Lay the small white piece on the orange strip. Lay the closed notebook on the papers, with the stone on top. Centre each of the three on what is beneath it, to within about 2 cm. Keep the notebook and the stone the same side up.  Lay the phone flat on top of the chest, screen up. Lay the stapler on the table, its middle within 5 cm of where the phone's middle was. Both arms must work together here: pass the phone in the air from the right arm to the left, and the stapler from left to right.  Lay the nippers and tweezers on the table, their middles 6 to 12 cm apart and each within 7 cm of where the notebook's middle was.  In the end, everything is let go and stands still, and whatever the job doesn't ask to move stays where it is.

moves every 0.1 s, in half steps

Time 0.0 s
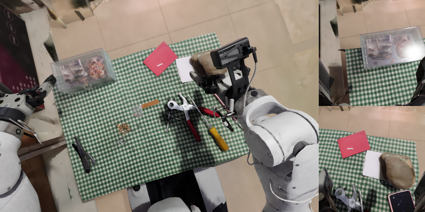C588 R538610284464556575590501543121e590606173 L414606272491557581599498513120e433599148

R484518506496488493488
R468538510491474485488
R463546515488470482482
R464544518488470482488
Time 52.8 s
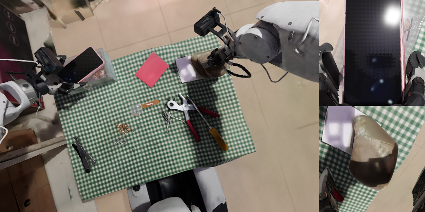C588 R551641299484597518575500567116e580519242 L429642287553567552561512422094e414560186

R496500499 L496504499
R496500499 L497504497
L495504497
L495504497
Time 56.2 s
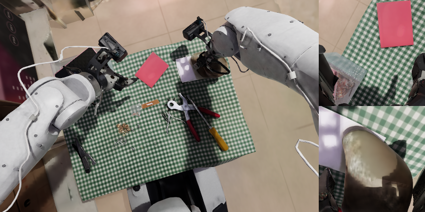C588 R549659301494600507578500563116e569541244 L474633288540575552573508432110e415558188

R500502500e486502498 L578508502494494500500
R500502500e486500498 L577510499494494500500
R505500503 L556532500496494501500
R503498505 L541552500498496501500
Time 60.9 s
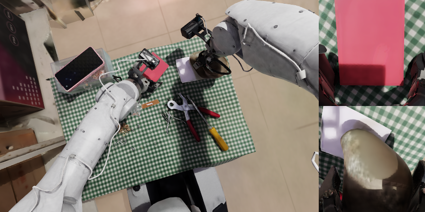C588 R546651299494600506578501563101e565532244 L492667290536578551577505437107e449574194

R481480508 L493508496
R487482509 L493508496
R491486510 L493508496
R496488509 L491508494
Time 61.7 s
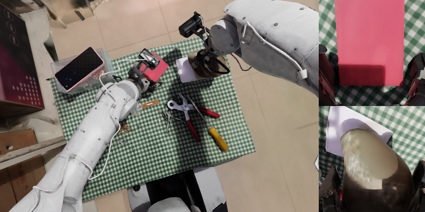C588 R544649299494600506578501563101e565531244 L492667290536578551577505437106e449574194

R497494505 L491508496
L491508496
L491508496
L491508496
L491508496
L491508496
L491508496
L493504496499498504494
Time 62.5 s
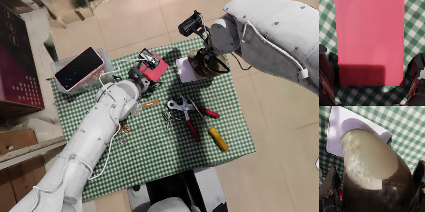C588 R544649300494600507578501563101e565530243 L493667290536578551577505437106e449574194

L493498496499498504494
L491498496499500502490
L490500497499500502493
L491500502499498502491
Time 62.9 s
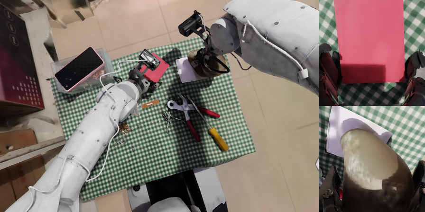C588 R544649300494600507578501563101e565530243 L493667289535579550577506437096e447574193

L491500502499498502493
L491502502499498502489
L491502502499498502491
L491502502499498502492
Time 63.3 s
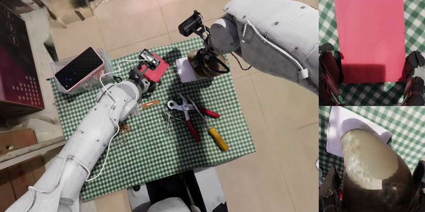C588 R544649300494600507578501563101e565530243 L492666289535579550578506437093e447574193

L492502500499500502493
L492502500
L492502500499500502487
L494502500
L494502500
L494502500
L494502500
L494484498
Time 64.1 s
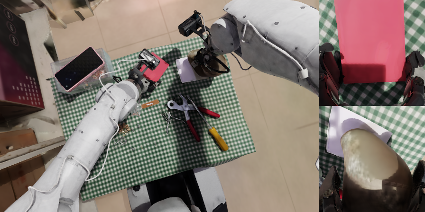C588 R544649300494600507578501563101e565530243 L492666289534579550578506437092e446573193

L496464499
L500434492
L510408484
L511432490503502495490
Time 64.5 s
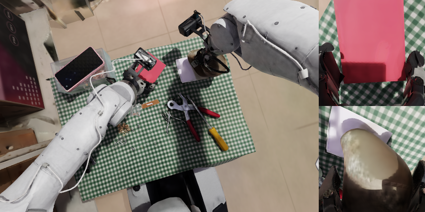C588 R544649300494600507578501563101e565530243 L489656286532580550578507438092e434570192

L516466500503502495490
L514488502
L512490503
L510492503
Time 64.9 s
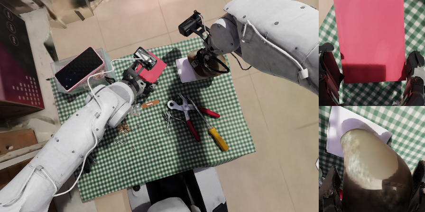C588 R544649300494600507578501563101e565530243 L489655286533580550578507438092e432570192

L510492503
L509492504
L505494503
L503496503
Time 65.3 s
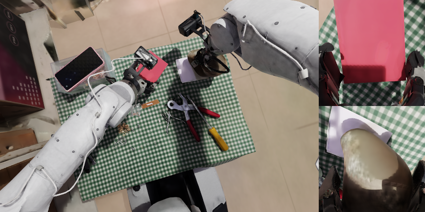C588 R544649300494600507578501563101e565530243 L490654286534579550578506438092e432569192

hold
hold
R519502476500504500490 L493486478500512500490
R537504454500510500490 L485472455500524500490
R548504444498510499490 L478470451499526502490
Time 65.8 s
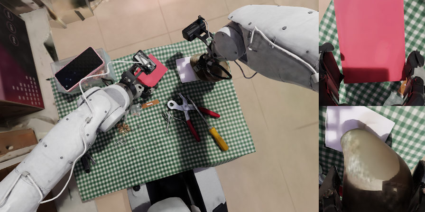C588 R548649294494600507580501560101e567526243 L489650281540579546571506430092e425567190

R549502447498510499490 L480470451500526500490
R548502444498510499490 L483468448500528500490
R547504446498510499490 L480472451499524502490
R548504444498510499490e547476494 L481474454500526500490
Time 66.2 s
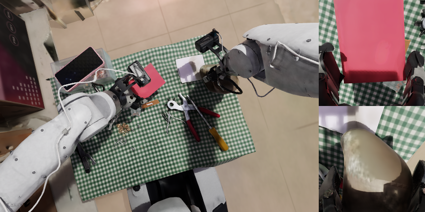C588 R557650284495600507584501554101e574520242 L486644271548579538557505418092e415562186

R548504444500512500490e551478493 L482476450500528500490
R541504445500512500490 L479480455501524502490
R540504442500510500490 L482482456502524501490
R544504441500510500490 L483482454500528500490
